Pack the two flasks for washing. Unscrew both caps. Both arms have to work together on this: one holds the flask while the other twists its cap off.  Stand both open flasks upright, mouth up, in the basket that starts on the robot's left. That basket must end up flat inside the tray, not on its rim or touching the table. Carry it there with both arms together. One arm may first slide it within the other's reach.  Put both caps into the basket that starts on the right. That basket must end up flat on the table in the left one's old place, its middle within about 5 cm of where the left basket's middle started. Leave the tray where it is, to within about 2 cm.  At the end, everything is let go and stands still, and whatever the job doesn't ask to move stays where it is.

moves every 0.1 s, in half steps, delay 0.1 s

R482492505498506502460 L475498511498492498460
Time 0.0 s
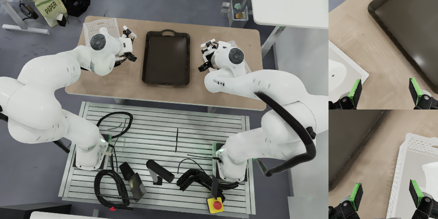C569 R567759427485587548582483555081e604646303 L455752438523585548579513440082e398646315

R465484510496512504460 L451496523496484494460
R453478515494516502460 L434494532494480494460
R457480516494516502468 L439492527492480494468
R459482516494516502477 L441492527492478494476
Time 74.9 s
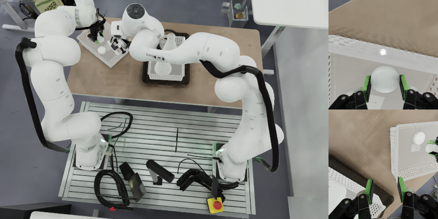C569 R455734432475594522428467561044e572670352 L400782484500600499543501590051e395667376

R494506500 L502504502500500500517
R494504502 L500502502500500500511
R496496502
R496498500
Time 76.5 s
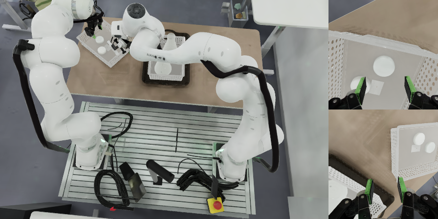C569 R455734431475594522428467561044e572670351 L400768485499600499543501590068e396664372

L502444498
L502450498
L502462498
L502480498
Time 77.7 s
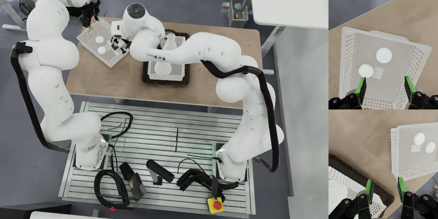C569 R455734431475594522428467561044e572670351 L400750485500600499543501590068e397661368

L502494498
hold
hold
hold
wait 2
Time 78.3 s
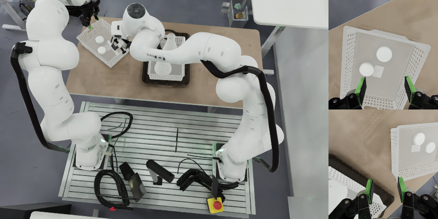C569 R455734431475594522428467561044e572670351 L400749485500600499543501590068e397660368

hold
hold
hold
hold
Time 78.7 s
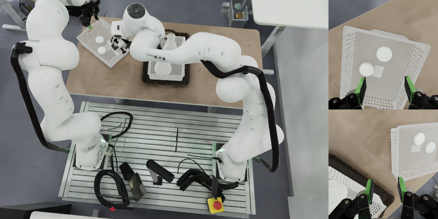C569 R455734431475594522428467561044e572670351 L400749485500600499543501590068e397660367

hold
hold
hold
hold
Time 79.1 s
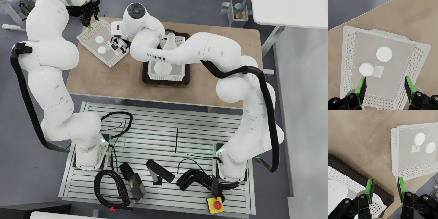C569 R455734431475594522428467561044e572670351 L400749485500600499543501590068e397660367

hold
hold
hold
hold
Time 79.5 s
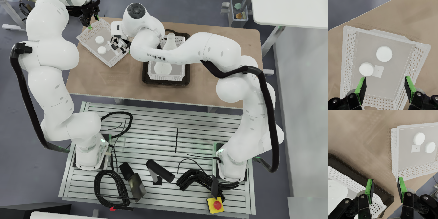C569 R455734431475594522428467561044e572670351 L400749485500600499543501590068e397660367

done
